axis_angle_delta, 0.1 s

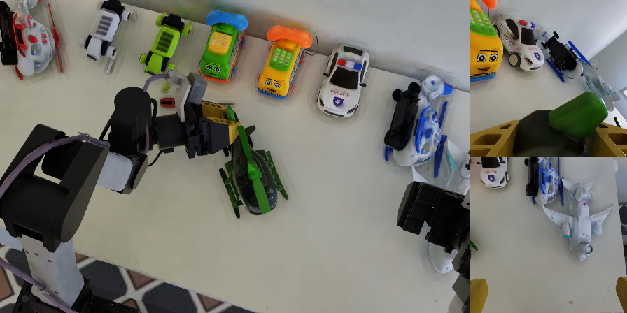R 272 -274 325, 48 0 -88, -2 -100 -2, 94. L 386 66 105, 49 -86 -16, -59 -46 66, 44. Camera 42 -46 1061, 28 9 -95, 29 -96 0

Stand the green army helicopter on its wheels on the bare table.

right position: 0.0 0.0 0.0
left position: -2.5 -1.7 -2.3; rotation: -0.46 0.74 -0.49 11.2; gripper: 0.0
